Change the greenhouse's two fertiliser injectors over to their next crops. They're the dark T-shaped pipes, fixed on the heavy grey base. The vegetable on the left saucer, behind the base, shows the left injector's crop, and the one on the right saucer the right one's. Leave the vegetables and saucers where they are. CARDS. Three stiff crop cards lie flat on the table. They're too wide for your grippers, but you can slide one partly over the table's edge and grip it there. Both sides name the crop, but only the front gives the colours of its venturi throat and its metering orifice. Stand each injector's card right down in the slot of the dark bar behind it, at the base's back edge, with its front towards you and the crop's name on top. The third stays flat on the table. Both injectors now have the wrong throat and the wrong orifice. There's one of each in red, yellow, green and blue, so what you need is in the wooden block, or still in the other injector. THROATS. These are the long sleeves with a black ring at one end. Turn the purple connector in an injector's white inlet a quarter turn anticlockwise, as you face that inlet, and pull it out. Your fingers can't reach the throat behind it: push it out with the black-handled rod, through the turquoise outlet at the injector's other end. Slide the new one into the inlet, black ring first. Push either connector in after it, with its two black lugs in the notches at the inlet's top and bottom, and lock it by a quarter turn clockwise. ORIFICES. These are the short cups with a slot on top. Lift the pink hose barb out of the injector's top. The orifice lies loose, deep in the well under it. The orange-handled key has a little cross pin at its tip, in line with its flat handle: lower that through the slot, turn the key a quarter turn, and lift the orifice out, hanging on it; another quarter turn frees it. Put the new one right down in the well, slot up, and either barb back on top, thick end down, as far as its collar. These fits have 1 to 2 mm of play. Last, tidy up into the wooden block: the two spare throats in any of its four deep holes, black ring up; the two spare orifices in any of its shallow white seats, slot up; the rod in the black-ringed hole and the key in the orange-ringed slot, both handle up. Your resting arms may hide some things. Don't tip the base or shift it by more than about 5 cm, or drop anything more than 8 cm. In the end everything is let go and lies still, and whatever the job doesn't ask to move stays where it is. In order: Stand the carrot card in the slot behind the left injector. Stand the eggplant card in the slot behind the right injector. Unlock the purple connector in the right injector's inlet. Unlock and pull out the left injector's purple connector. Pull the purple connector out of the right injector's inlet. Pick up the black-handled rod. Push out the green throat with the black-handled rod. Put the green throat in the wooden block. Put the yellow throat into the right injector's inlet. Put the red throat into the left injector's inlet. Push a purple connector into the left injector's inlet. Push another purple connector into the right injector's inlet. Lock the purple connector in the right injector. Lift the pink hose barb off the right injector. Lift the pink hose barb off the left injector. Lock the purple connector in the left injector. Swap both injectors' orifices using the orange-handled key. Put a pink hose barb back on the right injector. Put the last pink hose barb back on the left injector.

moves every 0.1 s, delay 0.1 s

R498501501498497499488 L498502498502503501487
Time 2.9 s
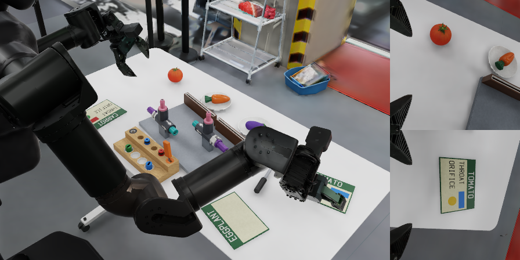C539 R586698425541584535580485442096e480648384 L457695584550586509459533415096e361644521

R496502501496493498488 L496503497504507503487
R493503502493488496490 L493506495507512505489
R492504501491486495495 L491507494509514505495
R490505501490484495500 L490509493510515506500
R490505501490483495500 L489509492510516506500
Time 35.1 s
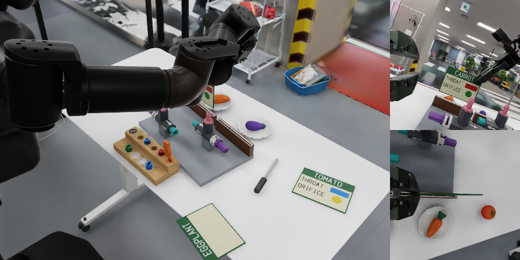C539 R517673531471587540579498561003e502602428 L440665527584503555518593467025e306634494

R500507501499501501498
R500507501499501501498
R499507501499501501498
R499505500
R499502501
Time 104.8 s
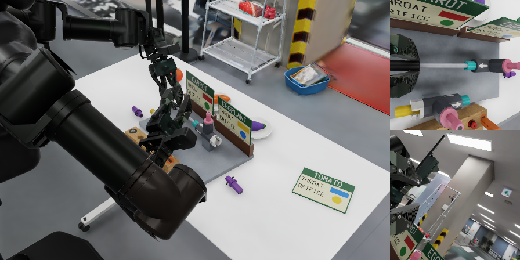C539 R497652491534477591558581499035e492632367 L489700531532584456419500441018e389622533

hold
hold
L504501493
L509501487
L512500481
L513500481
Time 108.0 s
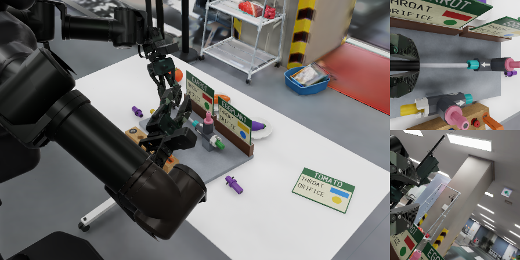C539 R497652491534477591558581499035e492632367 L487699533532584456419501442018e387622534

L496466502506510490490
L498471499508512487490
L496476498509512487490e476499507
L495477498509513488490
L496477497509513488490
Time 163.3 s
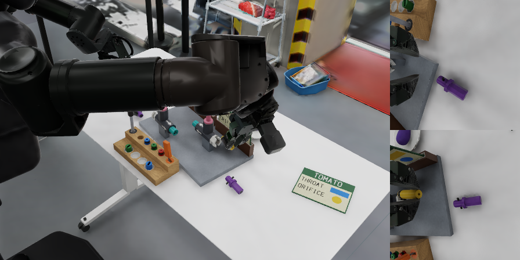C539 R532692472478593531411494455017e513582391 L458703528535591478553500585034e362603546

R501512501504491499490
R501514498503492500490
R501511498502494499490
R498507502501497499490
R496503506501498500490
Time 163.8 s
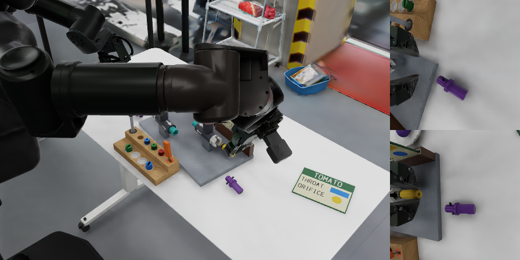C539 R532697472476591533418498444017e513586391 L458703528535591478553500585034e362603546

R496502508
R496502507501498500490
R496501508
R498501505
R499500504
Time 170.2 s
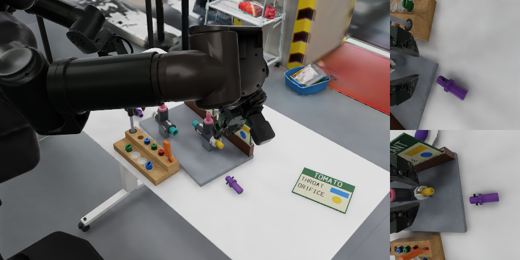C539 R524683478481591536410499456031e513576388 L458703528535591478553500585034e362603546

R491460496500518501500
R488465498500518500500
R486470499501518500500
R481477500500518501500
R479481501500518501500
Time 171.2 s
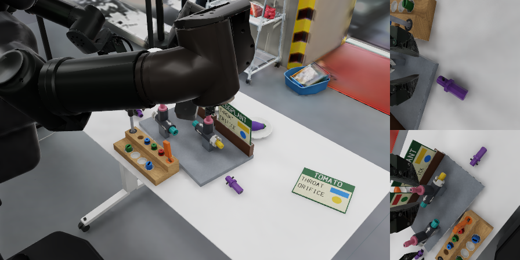C539 R505662477508592538404497529031e510567381 L458703528535591478553500585034e362603546

R465506504499517502500
R463509504498517502500
R462510504498517502500
R474506503499509501500
R474508502499509501500
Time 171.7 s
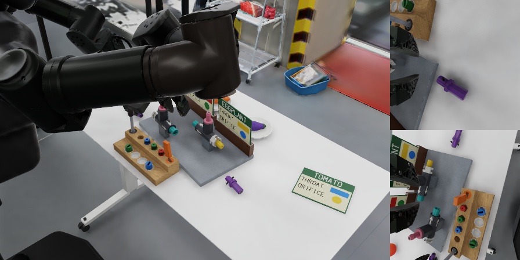C539 R491665479517593533416496555031e511569388 L458703528535591478553500585034e362603546

R471509506499516501500
R462513504498516502500e500508542
R464513504498516501500e497511546
R468514503498516501500
R468516503498516502500
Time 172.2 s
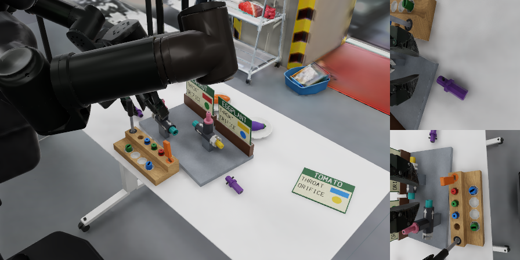C539 R479670482526593525437496578031e511574404 L458703528535591478553500585034e362603546

R473517502498517502500
R476518501498516502500
R484521500498517502500
R490523499498518501500
R501526496498518501500
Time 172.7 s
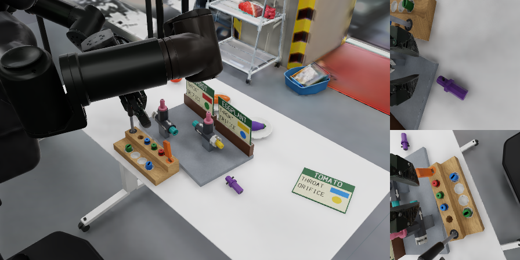C539 R469680483531594512471497596031e506587424 L458703528535591478553500585034e362603546

R507527494498516501500
R507519494498510501500
R505515495499507501500
R508514496500509501500
R508514496499508500500
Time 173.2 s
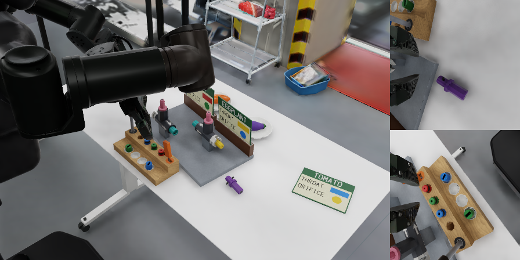C539 R473689481531595505489498599031e504595427 L458703528535591478553500585034e362603546

R507511496499507500500
R505509497499505501500
R502505498
R502503499500503500500
R503504499500503500500
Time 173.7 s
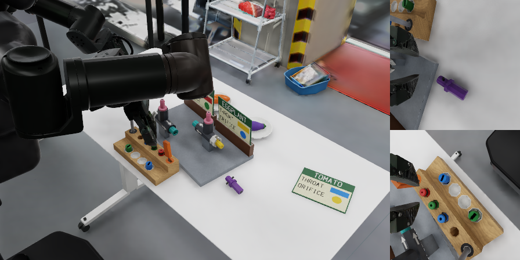C539 R476693480531595501498499600031e503599427 L458703528535591478553500585034e362603546

R503506499500503500500
R504506498500504500500
R503506498499504501500
R501503499
hold
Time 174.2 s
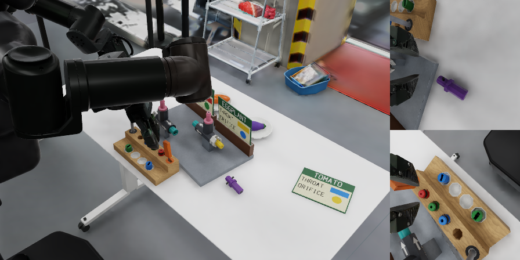C539 R477696479531595499504499600031e503601427 L458703528535591478553500585034e362603546

hold
hold
R502506499
R504510499500500499500
R504511498
R502509499
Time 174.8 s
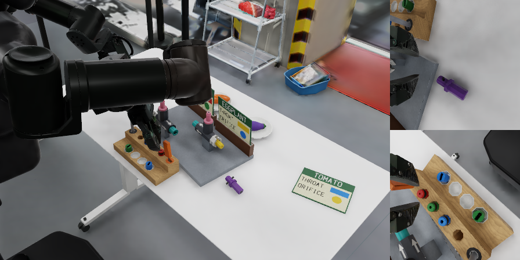C539 R478699479532595499505499600031e503603426 L458703528535591478553500585034e362603546

R502507500
R502507500
R502507500
R502508499
R502506499
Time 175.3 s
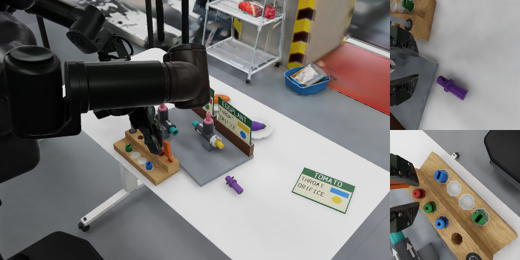C539 R479702479532595499505499600031e502605426 L458703528535591478553500585034e362603546

R502503499
hold
R501501500500499500470
R500500500500499500470
R501500500500500500480
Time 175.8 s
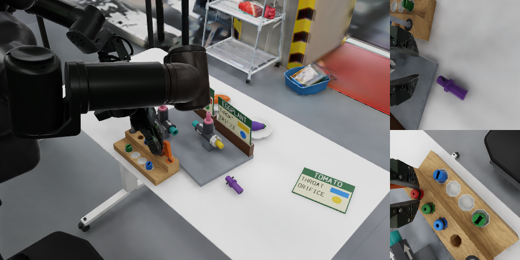C539 R479703479531595499504500600017e502605426 L458703528535591478553500585034e362603546

R501500500500500500484
R500500500500500500484
R500500500500500500484
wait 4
L500496499497497500500
L500492498494494500500
L499487500490491501500
L498484499487488501500
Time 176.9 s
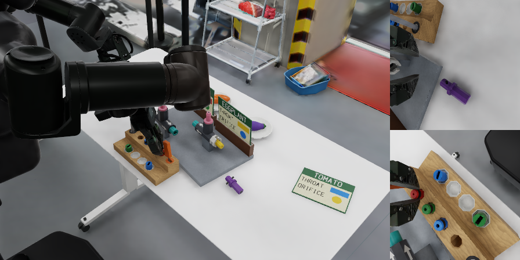C539 R480703479531595499504500600017e502605425 L458700527537589473548507587034e361603546

L499481500486487501500
L498481499485487501500
L499481499485487501500
L498482499486487501500
L499482499486488501500
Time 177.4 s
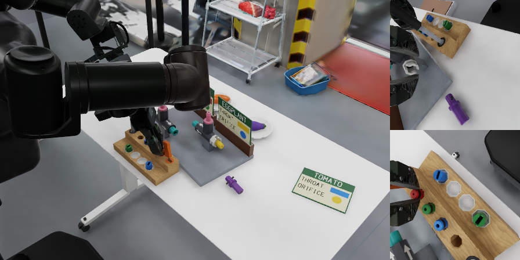C539 R480703479531595499504500600017e502605425 L458690525543580459527532591034e356602547

L498482499485488502500
L498481498485487502500
L499481499486487501500
L498482498486487501500
L498483498485487502500
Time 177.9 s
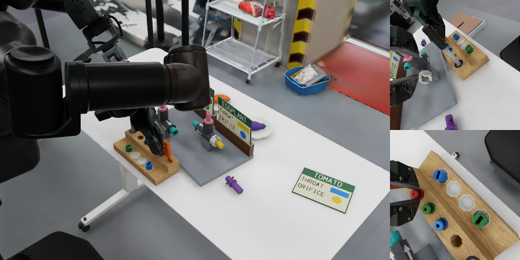C539 R480703479531595499504500600017e502605425 L458679522552568449507557582034e351602546

L497484497485488502500
L498485497485488501500
L498485497485487501500
L498486497486487502500
Re500505497 L497487494485488501500
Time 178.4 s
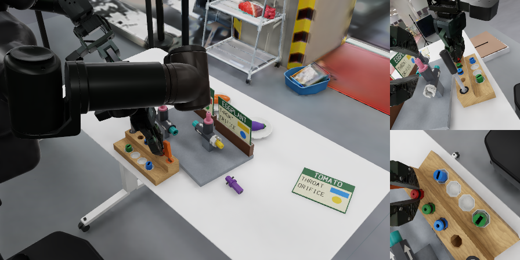C539 R480703479531595499504500600017e502605425 L458670520563554445488577562034e345602545

Re500505497 L497487493485488501500
R500493500 L496490492485487502500
R500484500 L497489491485488502500
R500477501 L495492489485488502500
R500474501 L496493488485488502500
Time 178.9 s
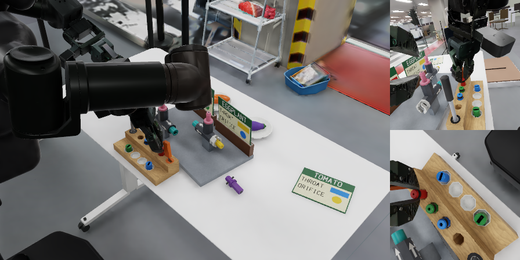C539 R479700479531595499504500600017e503604424 L458662516575540447476591534034e336602542

R500474502503500501490 L494497485485488502500
R499476503505500502490 L495497484485488502500
R496479504510499505490 L494500480484488502500
R494481507515499508490 L495502479485488502500
R493484505516499510490 L494504478484489502500
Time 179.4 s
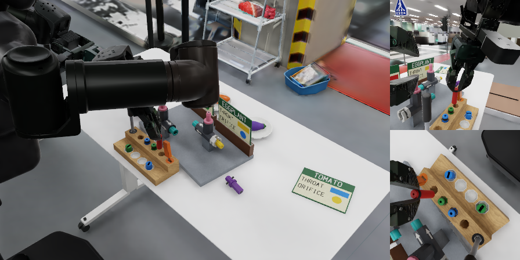C539 R478687481524596513503486599017e508600415 L458659508587527458470595499034e327602539

R493485505516499510490 L494503479484489502500
R494485504516500510490 L494506481485488502500
R494485504517500510490 L495507482484488502500
R494485502516499509490 L495510483484489502500
R494485502516499509490 L496512486484489502500
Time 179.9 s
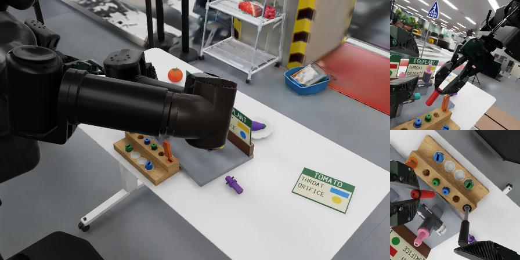C539 R474680485508591541505459591017e511604393 L457660501594519471472591469034e323604536

R495485503516500510490 L497516490484489502500
R496486502516500510490 L497519494485489502500
R497486502515500509490 L498517495489492502500
R497489500513500508490 L498513496493495501500
R499493500509500505490 L499508499496496500500
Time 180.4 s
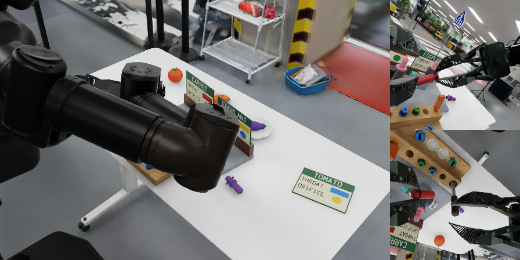C539 R469672489492574566514435575017e508605371 L456667498598515484479580444034e324609535

R500495499506499503490 L498505499498498501500
R499494501507499503490 L499502499
R500495501507500503490
R499496500506500503490
R500498499503499502490
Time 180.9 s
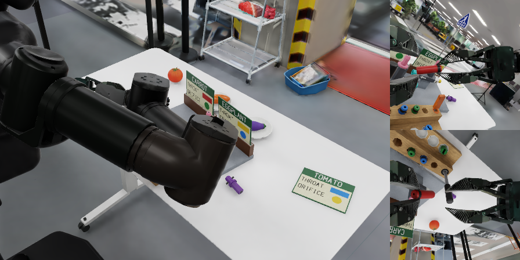C539 R468668490485562577519426564017e506604363 L456668498598515486480578441034e325611535

R500498500503499502490
R500495502506500502490
R500498500504500501490
R501501498
R500501498
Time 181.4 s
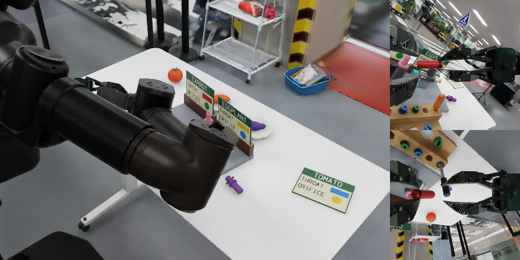C539 R467665491483556581522422558017e505603360 L456668498598515486480578441034e325611535

R500502498
R500501499
hold
hold
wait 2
L506501500
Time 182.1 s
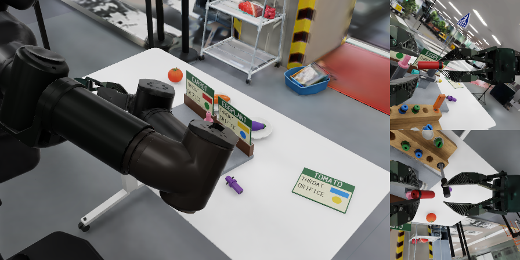C539 R467666491483556581522422559017e504603360 L456668498598515486480578441034e325611535

L512501500
L510499500
L510498500
L511500500
L511498499
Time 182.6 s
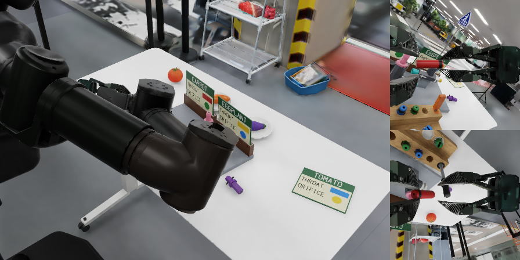C539 R467666491483556581521422559017e504603360 L459670498598516486479578441034e327613535

L509498500
L509499500
L509499500
L509499500
L507498500
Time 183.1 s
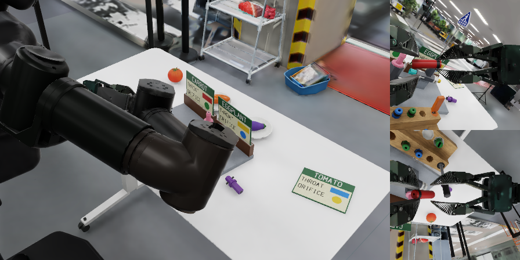C539 R467666491483556581521422559017e504603360 L463670497598516486479578441034e330616536

L505498500500501499465
L503498501500501499465
L502497501500500499475
L502498500500500500483
L502498500500500500483
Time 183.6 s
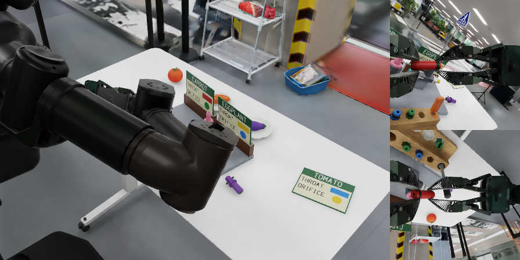C539 R467666490483557581521422559017e504603360 L464670497598516485479578441017e331616536

L502498500500500499483
hold
hold
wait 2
R499500500500499501519
R499500500500499501519
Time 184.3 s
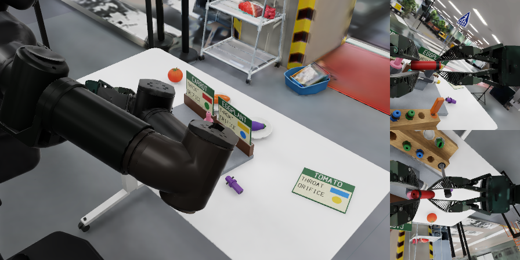C539 R468666490483556581521422559018e504603360 L465670497598515486479578441018e331616536

R499501499500500500515
R503501500500501499506
hold
hold
hold
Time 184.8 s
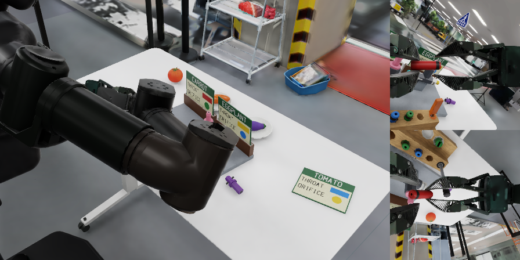C539 R467665491482556581521422558034e504602358 L465669497598515485480578441018e332616536

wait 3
R502495491
R504489483
R511487475 L501493497502500502490
R518488472 L502486494503500502490
R520491475 L504481494502500501490
R523494478 L506476492503499502490
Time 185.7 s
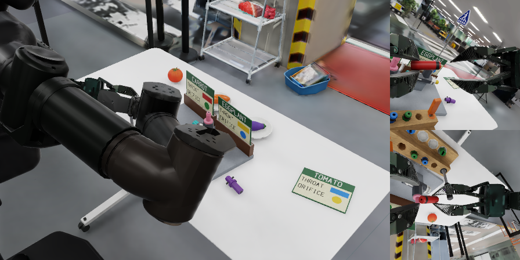C539 R470661480481556581521422559034e499595348 L465667495597518486477579443018e331615536

R526497477 L507467489505499503490
R528499477 L507463486505499502490
R524499481 L506471507508498505490
R521499484 L505479523512498508490
R513498491 L503491535511497505490
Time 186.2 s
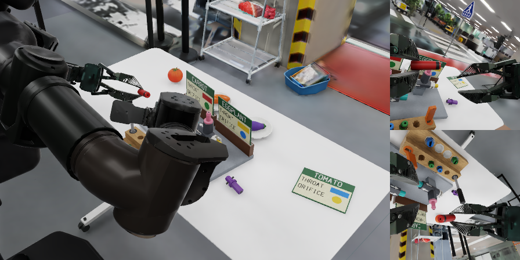C539 R481661468481556581521422559034e492588338 L467655497595531493469583454018e332612538

R507498497 L501502533508498503490
R501497501 L498513536507498505490
R501498501 L498514534506499504490
R501498501 L498516535505499503490
R501498501 L497518534505498503490
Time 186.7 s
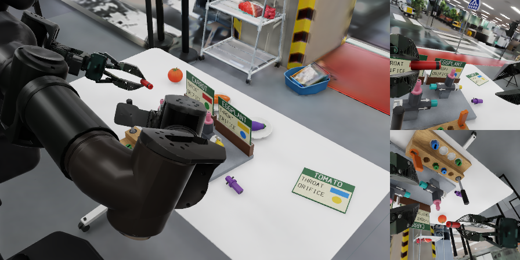C539 R482661467482556581521422559034e490587337 L467659511593537498465585462018e330607539

R501498501 L496521532505498503490
L496523528504499503490
L496525529504499504490
L497528525504499503490
L497530521503499502490
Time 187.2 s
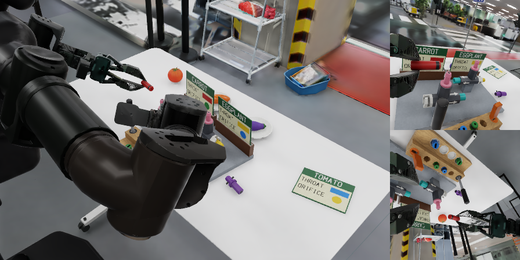C539 R483660468482556581521422559034e490587337 L465672528590542504461587469018e329607538

L497532516502499502490
L497534513e504515497
L497535507e505517496
L497533506
L499522504
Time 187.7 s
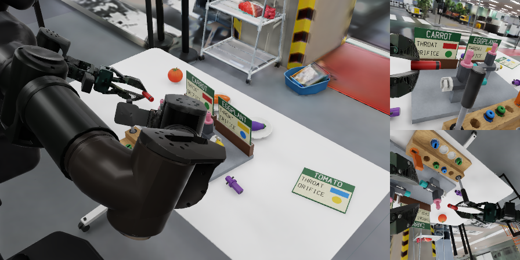C539 R483660468482556581521422559034e490587337 L463687534590544506460587470018e331612538

L499518502
L500516501
L499516501
L499513500
L500510500
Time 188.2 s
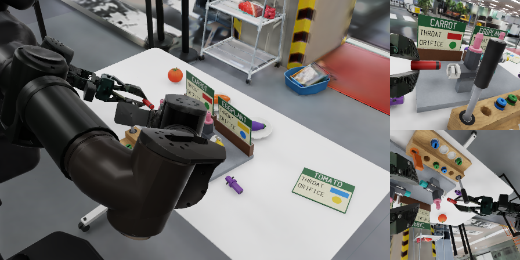C539 R483660468482556581521422559034e490587337 L462696536590544506460587470018e334616537

L502506497
L504503494
L505503493
L505503493
L505503493
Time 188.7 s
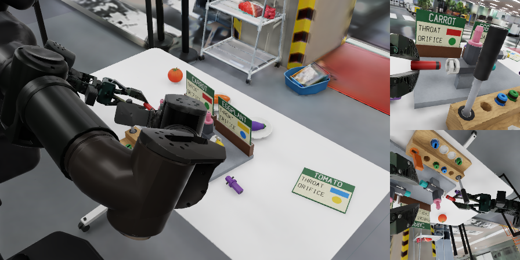C539 R483660468482556581521422559034e490587337 L464698534590544506459586470018e335618537

L503502496
L501501498
hold
hold
L501500498
L502499496501500501490
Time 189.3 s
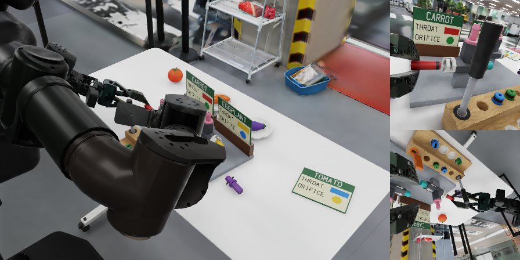C539 R483660468482556581521422559034e490587337 L465699533590544506460586470018e336619537

L503499494
L504499493
L504499494
L504499494
L503500496
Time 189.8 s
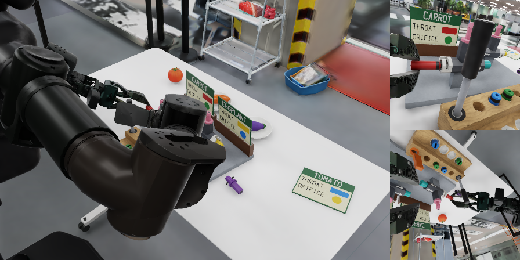C539 R483660468482556581521422559034e490587337 L466699531589545506459586471018e337620537

L501500498
hold
hold
L503500495
L506500491
L507500489
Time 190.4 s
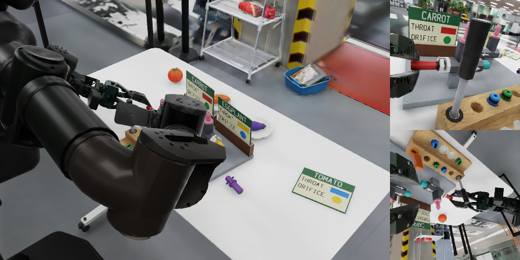C539 R483660468482556581521422559034e490587337 L467699530589545507459586471018e338620536

L505500490
L503500494
L504500493
L504500492
L504500492
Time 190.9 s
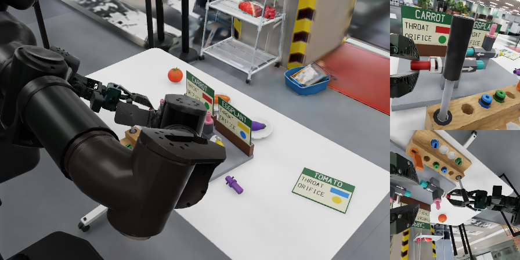C539 R483660468482556581521422559034e490587337 L469699527589545506459586471018e340622536

L503500494
L502500496
L501500497
L500500498
hold
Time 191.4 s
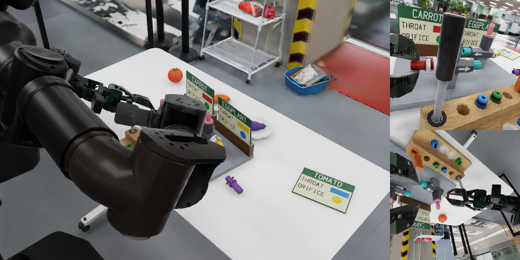C539 R483660468482556581521422559034e491588337 L470699525589545506459586471018e341623536

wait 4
R507506497498501503500 L500500498500500500518
R514512495495502506500 L500500498500500500518
R523519493493504508500 L500500500500500500515
R525521493492505509500 L501500503500500500506
R521518493493504507500 L501500502
R520517494494503507500 L494496502
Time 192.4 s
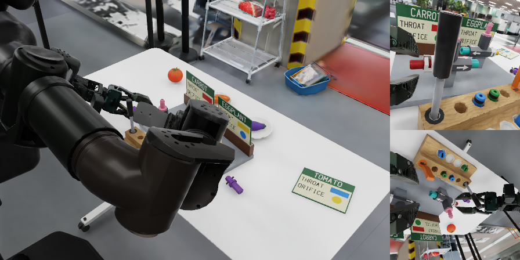C539 R492668464480562576534432565034e493589339 L470699524589545505459586471034e340623536

R524521492492504508500 L487492501
R523520493492505507500 L485493501
R521519494493505507500 L483498506498499503500
R524522492492505509500 L481501511496499507500
R522521492492504508500 L484499513497499507500
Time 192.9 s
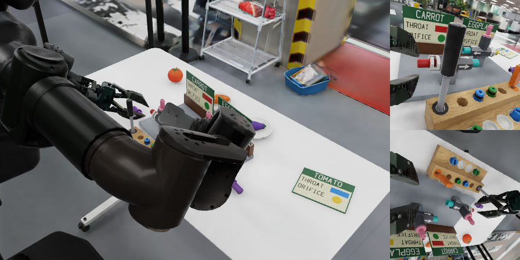C539 R503677460477569569549447569034e496592343 L463697525588548505456584468034e336619536

R522520493492505507500 L489499516496498507500
R523522492491506508500 L488505517494498510500
R521520493492505506500 L491503519496498509500
R521520493492505506500 L492503520496498509500
R524522492491506508500 L490506520494498510500
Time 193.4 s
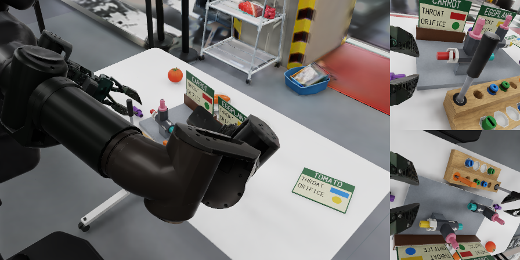C539 R516688456473576560562466571034e501596351 L456701532576565501442570459034e333613538

R522521493492505506500 L492504521496498508500
R521521493492505506500 L491503521496498509500
R523522491490507507500 L489505520494498511500
R522520493491506505500 L492503521496497508500
R517517495493504504500 L495502518497498507500
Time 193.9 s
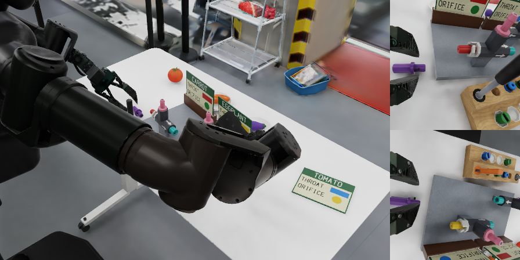C539 R527698452471581551572484567034e504600358 L450704541564576497432555451034e334610539

R515516495494504504500 L494503513496499507500
R513514495494504504500 L497501512497499505500
R510512496495503503500e505502515 L497501510498499504500
R508510497496503503500e505501513 L499501508498499503500
R505505499 L501499505
